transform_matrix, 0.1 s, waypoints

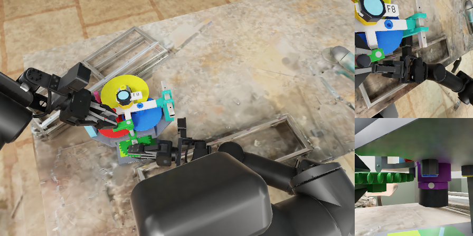R 373 55 121, 41 91 1, -1 2 -100, 14. L 405 86 280, -24 -66 -71, -94 34 0, 19. Camera 12 44 877, 48 -18 -86, -35 -94 0
right matrix: 0.910 -0.014 0.414 0.373 -0.414 0.018 0.910 0.055 -0.020 -1.000 0.011 0.121; gripper: 0.014
left matrix: -0.242 -0.940 -0.241 0.405 -0.668 0.342 -0.661 0.086 0.704 0.001 -0.711 0.280; gripper: 0.019

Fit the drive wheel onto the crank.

right matrix: 0.909 -0.015 0.416 0.372 -0.416 0.007 0.909 0.055 -0.016 -1.000 0.000 0.128; gripper: 0.000
left matrix: -0.241 -0.940 -0.240 0.405 -0.664 0.340 -0.666 0.086 0.708 -0.001 -0.707 0.280; gripper: 0.000
